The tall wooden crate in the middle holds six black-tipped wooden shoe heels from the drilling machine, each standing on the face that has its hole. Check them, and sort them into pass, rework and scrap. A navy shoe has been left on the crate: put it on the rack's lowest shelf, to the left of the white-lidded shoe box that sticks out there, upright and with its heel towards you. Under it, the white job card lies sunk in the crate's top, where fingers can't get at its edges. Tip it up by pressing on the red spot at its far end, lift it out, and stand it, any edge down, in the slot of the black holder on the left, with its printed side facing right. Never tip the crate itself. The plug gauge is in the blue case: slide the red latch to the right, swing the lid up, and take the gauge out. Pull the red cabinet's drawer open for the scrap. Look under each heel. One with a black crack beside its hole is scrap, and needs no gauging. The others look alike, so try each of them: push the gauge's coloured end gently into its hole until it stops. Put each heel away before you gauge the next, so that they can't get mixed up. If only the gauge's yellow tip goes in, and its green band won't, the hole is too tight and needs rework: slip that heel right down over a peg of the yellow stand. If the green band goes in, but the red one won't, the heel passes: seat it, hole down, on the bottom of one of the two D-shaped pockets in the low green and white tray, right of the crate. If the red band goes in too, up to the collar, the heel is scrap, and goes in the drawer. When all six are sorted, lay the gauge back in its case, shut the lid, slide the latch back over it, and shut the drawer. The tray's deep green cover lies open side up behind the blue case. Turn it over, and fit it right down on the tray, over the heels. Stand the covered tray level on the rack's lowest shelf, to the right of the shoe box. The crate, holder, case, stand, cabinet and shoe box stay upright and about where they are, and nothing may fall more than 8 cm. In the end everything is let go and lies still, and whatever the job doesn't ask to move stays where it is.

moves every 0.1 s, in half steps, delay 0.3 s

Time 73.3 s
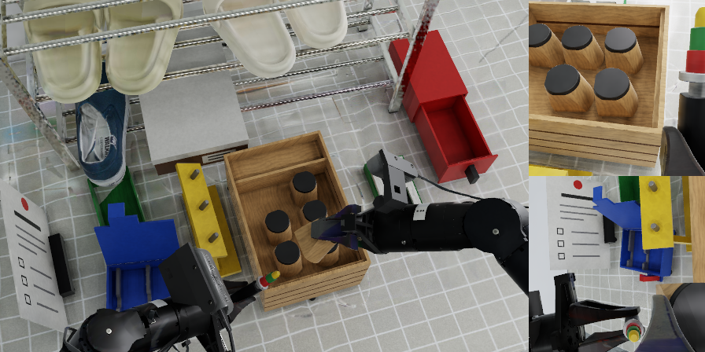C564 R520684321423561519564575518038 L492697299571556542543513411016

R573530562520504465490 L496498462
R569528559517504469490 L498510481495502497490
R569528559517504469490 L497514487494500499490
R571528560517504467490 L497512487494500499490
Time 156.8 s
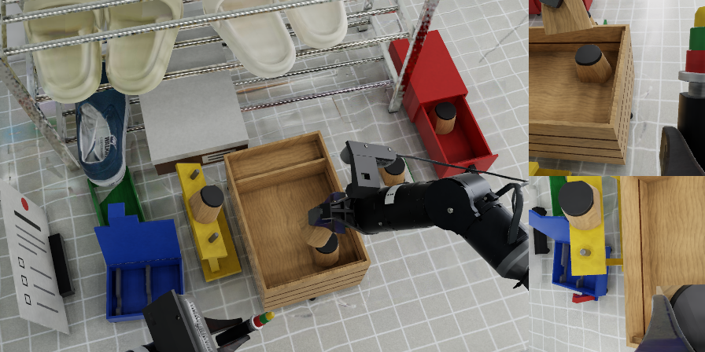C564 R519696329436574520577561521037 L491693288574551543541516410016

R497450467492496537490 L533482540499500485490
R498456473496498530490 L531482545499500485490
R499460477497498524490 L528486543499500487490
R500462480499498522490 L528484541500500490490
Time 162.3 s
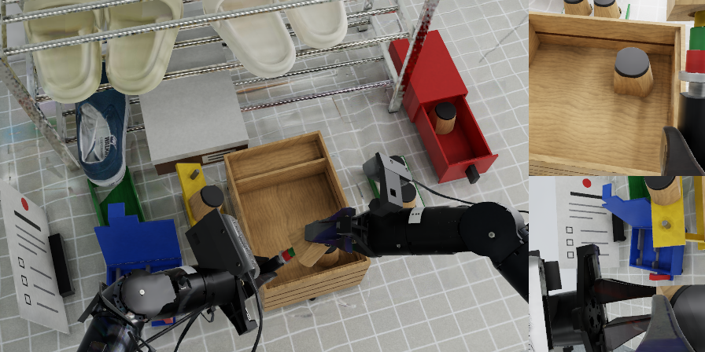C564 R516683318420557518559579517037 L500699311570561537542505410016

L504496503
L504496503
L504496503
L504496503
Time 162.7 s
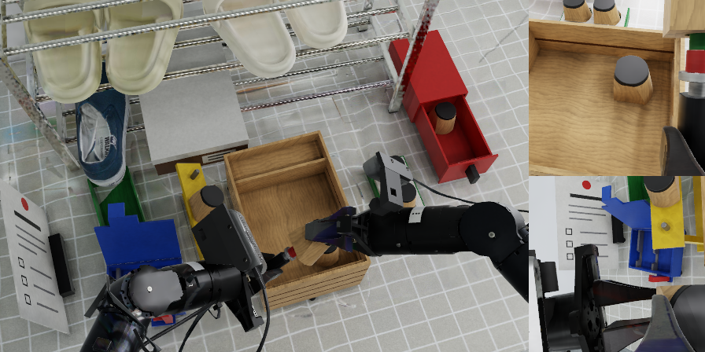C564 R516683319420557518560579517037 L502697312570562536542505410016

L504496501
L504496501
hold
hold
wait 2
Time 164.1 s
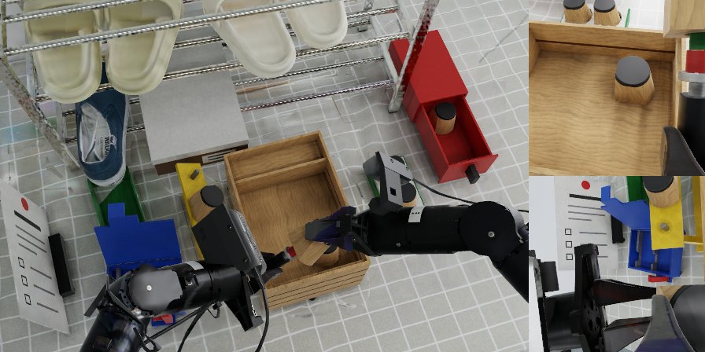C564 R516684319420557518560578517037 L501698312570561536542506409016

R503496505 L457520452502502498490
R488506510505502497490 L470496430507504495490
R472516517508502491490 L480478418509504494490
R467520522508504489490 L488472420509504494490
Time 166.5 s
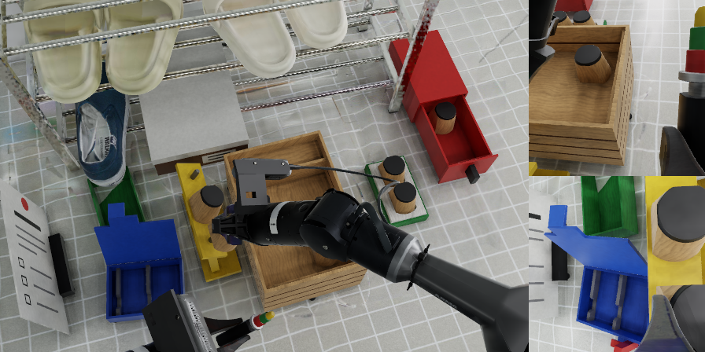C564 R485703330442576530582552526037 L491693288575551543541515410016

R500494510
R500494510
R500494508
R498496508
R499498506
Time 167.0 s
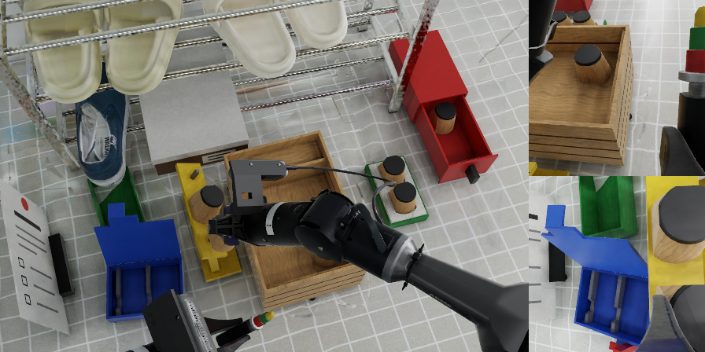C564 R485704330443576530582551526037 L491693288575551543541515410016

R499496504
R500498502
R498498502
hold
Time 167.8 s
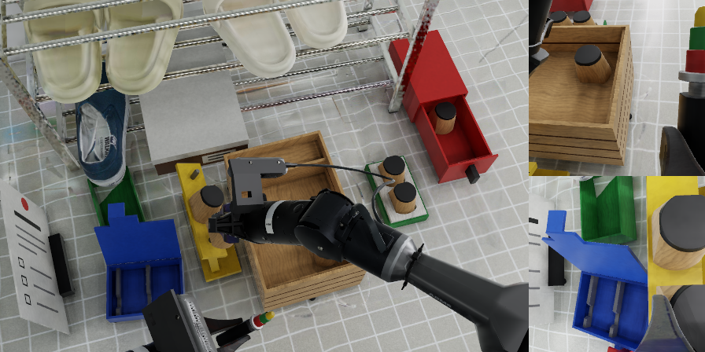C564 R484703331443576532582550528037 L491693288575551543541515410016

R494514501
R492514498
R496512497
R499510496
R501508496
R501508496
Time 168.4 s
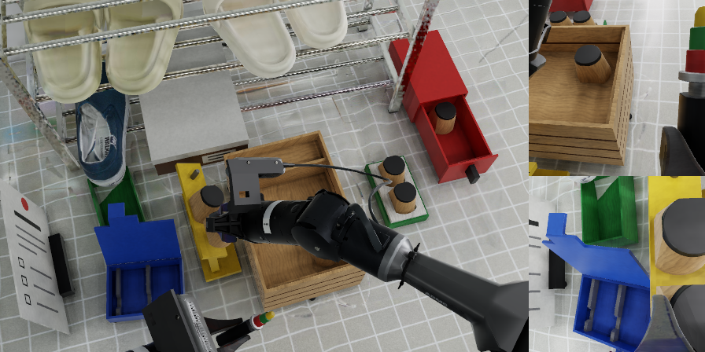C564 R483704332442575532582551528037 L491693288575551543541515410016

R501508496
R501508496
R503508496
R502506498
R502504498
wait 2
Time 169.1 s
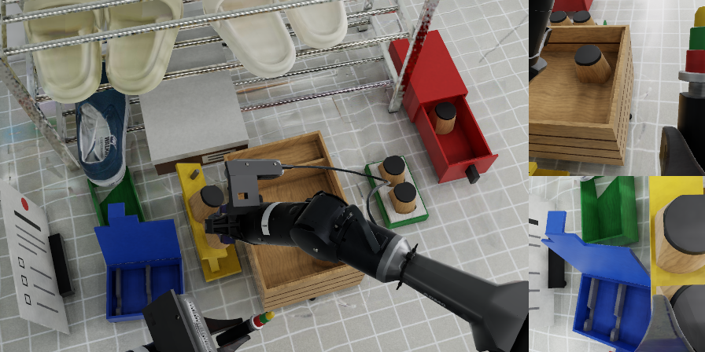C564 R483705332443575532582551528037 L491693288575551543541515410016

R498504498
R498506498
R496508497
R496510499
R496510501
R494510501
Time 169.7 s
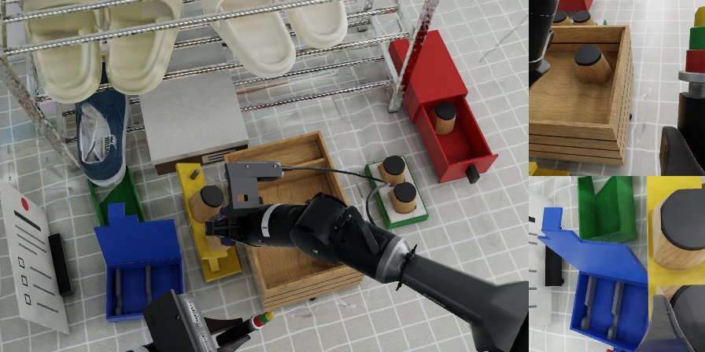C564 R483706331443576531582550528037 L491693288575551543541515410016

R492510500
R490512498
R492512498
R492512498
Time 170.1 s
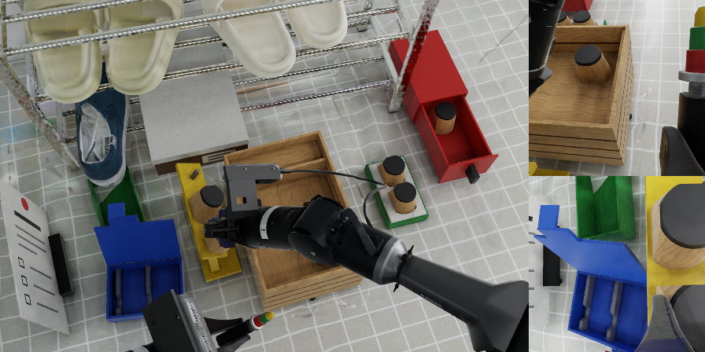C564 R482708331443576531582550528037 L491693288575551543541515410016

R490512498
R492510498
R494506499
hold
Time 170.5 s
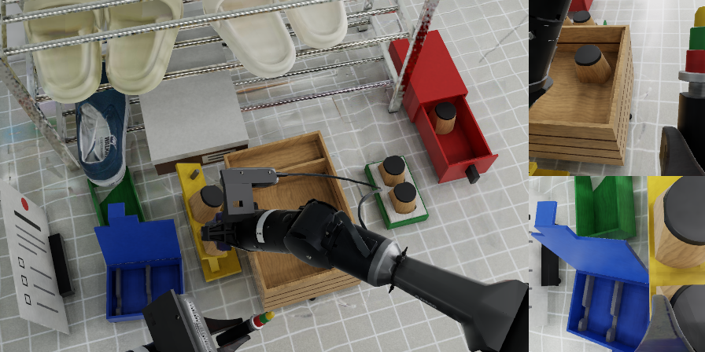C564 R481710331443576531582550528037 L491693288575551543541515410016

hold
hold
R498500502500500500519
R498500502500500500519
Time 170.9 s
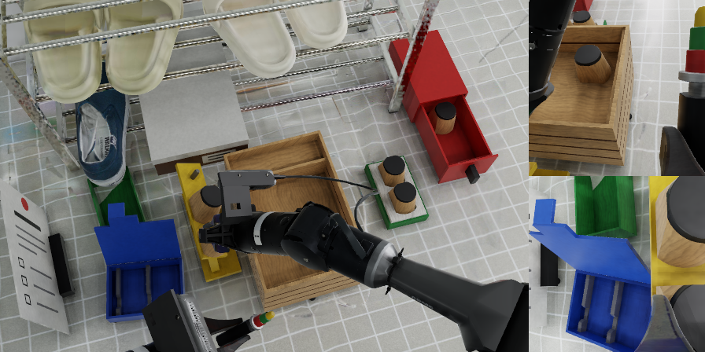C564 R481710330443576532582550528037 L491693288575551543541515410016

R498500500500500500517
hold
hold
hold
hold
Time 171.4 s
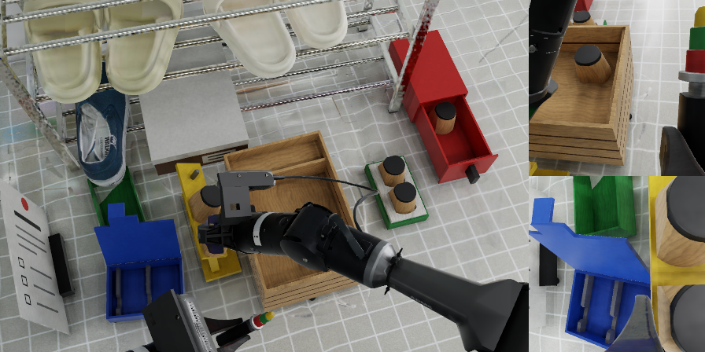C564 R481711330443576531582550527056 L491693288575551543541515410016

R509484506
R518472510
R547462512502502492500
R570456508503502484500
R561464503503502486500
R572480499506502479500
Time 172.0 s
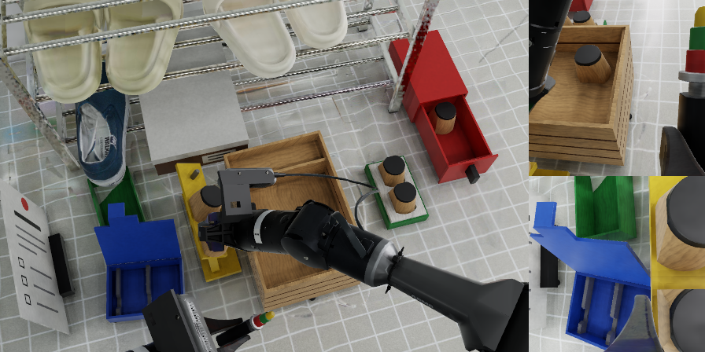C564 R482709332444576532583549528056 L491693288575551543541515410016

R582494497508502471500
R578504496506502471500
R585510493507504467500
R591512493507504465500
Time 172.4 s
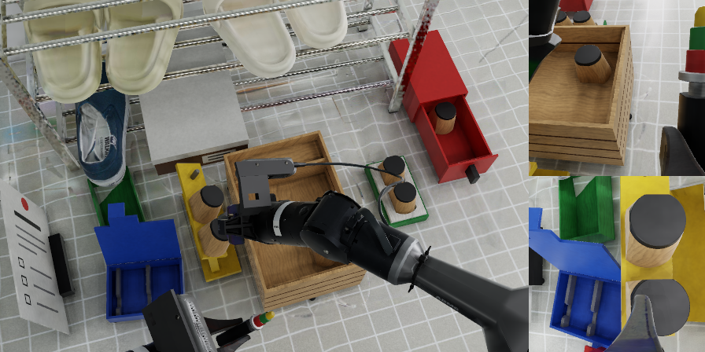C564 R491704332450579535586542529056 L491693288575551543541515410016

R581508493506504471500
R582508491506504471500
R578508490506502471500
R577508492504502470500
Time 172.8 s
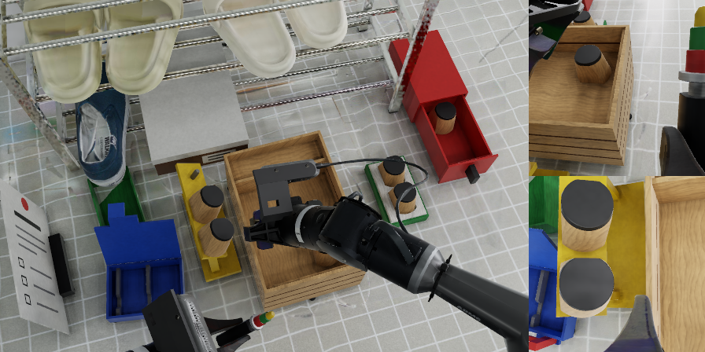C564 R503704331464585539592525530056 L491693288575551543541515410016

R557506492503502478500
R544514493501502484500
R536522493501502486500
R534526495501502488500
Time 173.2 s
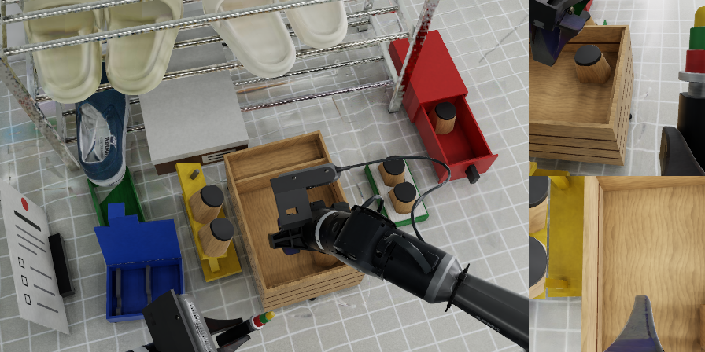C564 R515705331477587543595510530056 L491693288575551543541515410016

R530524494502502490500
R524518495502502492500
R519514496501502494500
R517512497
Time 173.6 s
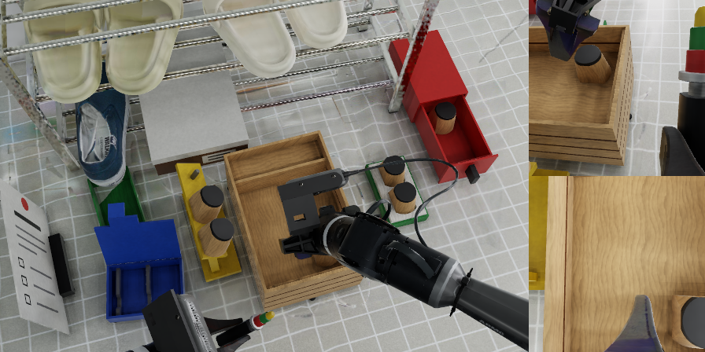C564 R519708330483588544595503530056 L491693288575551543541515410016

R519514498501502496500
R517512497501502496500
R515508497
R511502498
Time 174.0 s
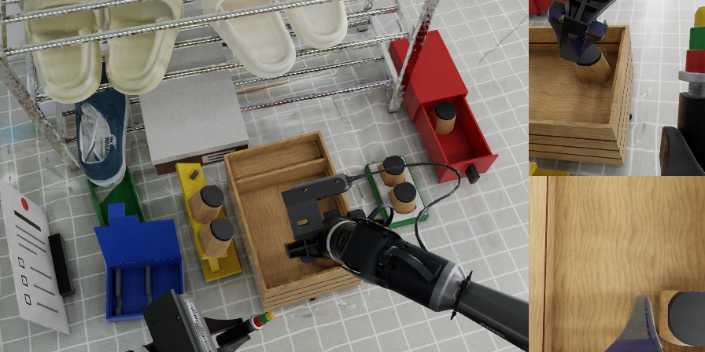C564 R521711330486588545596501529056 L491693288575551543541515410016

R509500498
R507500497
R507500497
R507500497
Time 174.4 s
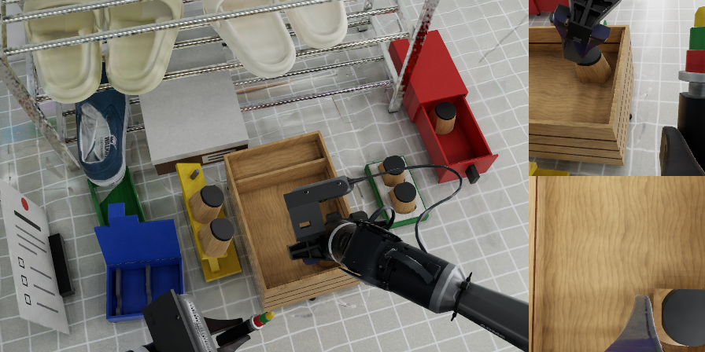C564 R522711330487588545596500529056 L491693288575551543541515410016

R504500499
hold
hold
hold
R502512498
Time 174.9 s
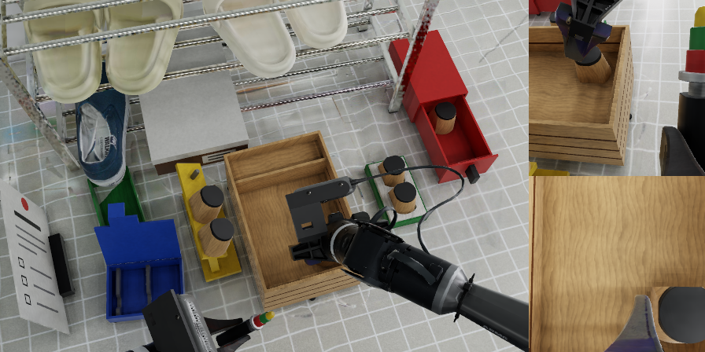C564 R523711330487588545596500529056 L491693288575551543541515410016

R502522498500502498500
R500538498500504500500
R498548500
R496556501
R494558501
R494540501
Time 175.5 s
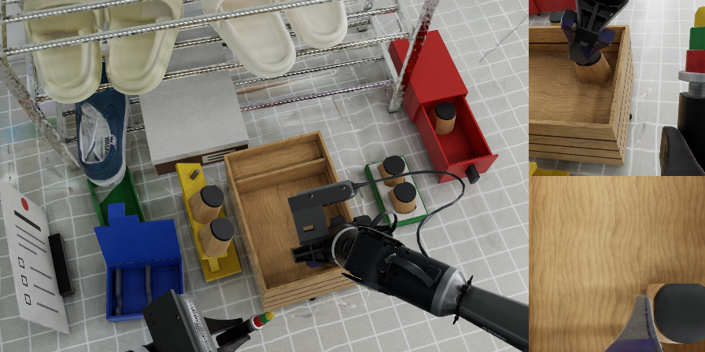C564 R524715329488588546596499527056 L491693288575551543541515410016

R494522501
R494510501
R494508501
R496508499500500498460
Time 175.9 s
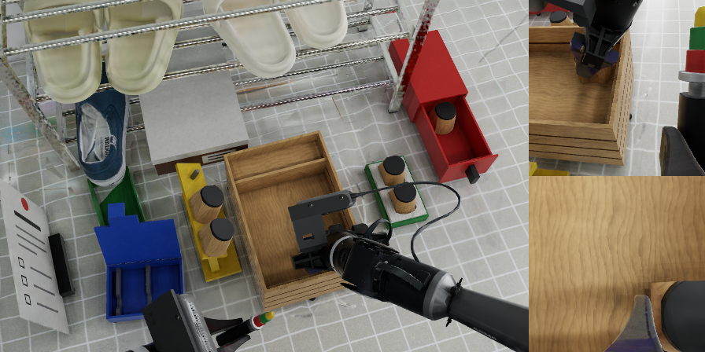C564 R524721330488588546596500526056 L491693288575551543541515410016

R496508499498500498460
R496506499500500500460
R498506500498500500463
R496506499498500500463
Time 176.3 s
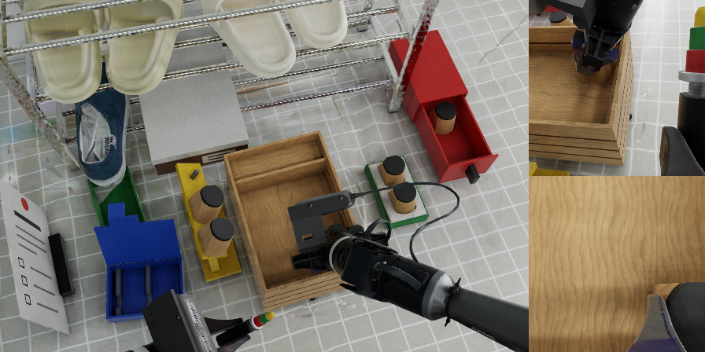C564 R524722330488588546596499526040 L491693288575551543541515410016

R498506500498500500463
R498482500
R500460500
R502432498
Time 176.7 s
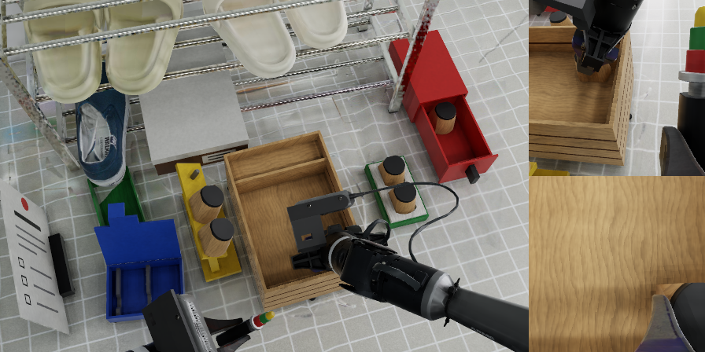C564 R523722330488588546596499526037 L491693288575551543541515410016

R507410497499502504490
R509408498499502506490
R508412493494502519490
R506420489489500532490
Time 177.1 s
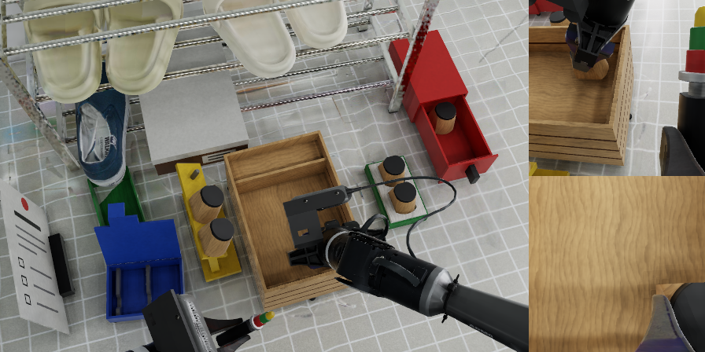C564 R522716330489589545596499527037 L491693288575551543541515410016

R505432485485498544490
R500440482484496548490
R494446480483496550490
R494450480483496550490
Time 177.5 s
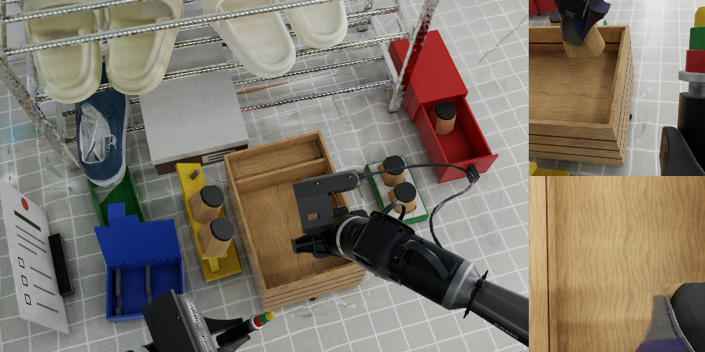C564 R523705329478589540596513525037 L491693288575551543541515410016

R494450480485496552490
R494448480485496552490
R493446482487496552490
R493444482487496552490
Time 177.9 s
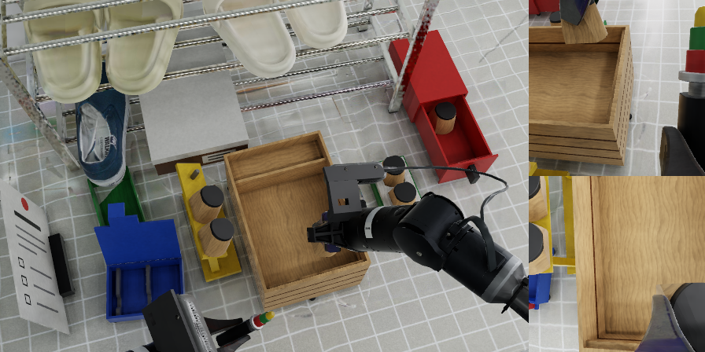C564 R522700327458585531590536523037 L491693288575551543541515410016

R492444482487496552490
R492444480487496552490
R492444478487494550490 L518492522499500494490
R495446476488494549490 L532486541499502487490
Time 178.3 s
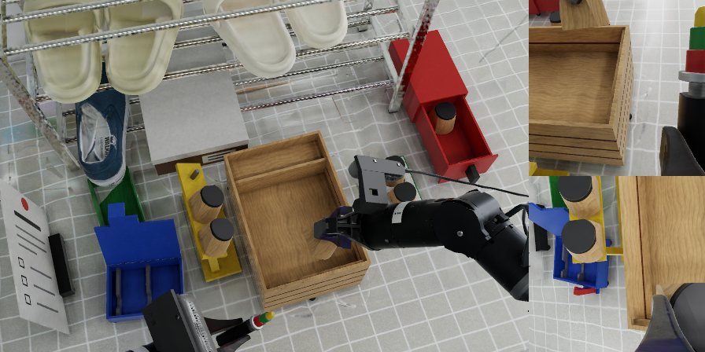C564 R521695324436574522577561518037 L491693288575551543541515410016

R496454479492494537490 L530482541499500487490
R496460481496494530490 L527484547499498487490
R498464481497496522490 L525486544500498490490
R499466484498496520490 L526484540502500490490
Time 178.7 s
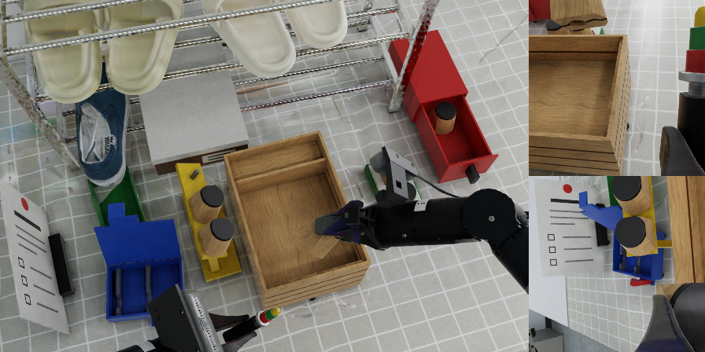C564 R520690323420557516559580512037 L494692290577548541541512409016

R499468484498496518490 L523484537502500492490
R499470484501496516490 L518488532501500494490
R499472485501496515490 L515490528501500496490
R501472486501496513490 L514490523501500496490
